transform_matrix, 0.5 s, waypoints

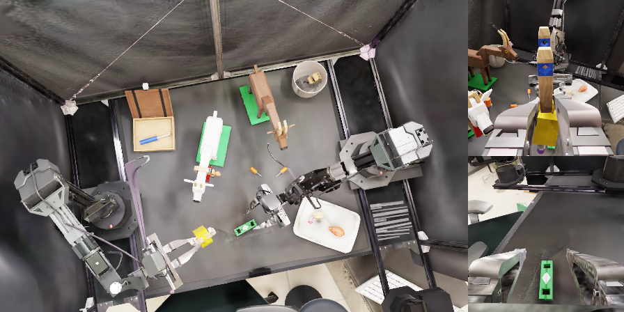R -128 0 142, -36 83 -44, 93 33 -14, 50. L -150 173 350, 29 -90 -33, -93 -34 10, 13. Camera -89 61 1346, 15 -4 -99, -19 -98 1
right matrix: -0.032 0.934 -0.356 -0.128 0.457 0.331 0.825 0.000 0.889 -0.136 -0.438 0.142; gripper: 0.050
left matrix: 0.204 -0.935 0.291 -0.150 -0.280 -0.340 -0.898 0.173 0.938 0.102 -0.332 0.350; gripper: 0.013

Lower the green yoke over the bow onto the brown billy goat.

right matrix: -0.181 0.955 -0.236 -0.132 0.601 0.297 0.742 -0.041 0.778 -0.008 -0.628 0.048; gripper: 0.049
left matrix: 0.180 -0.953 0.242 -0.062 -0.518 -0.301 -0.801 0.090 0.837 0.019 -0.548 0.351; gripper: 0.000
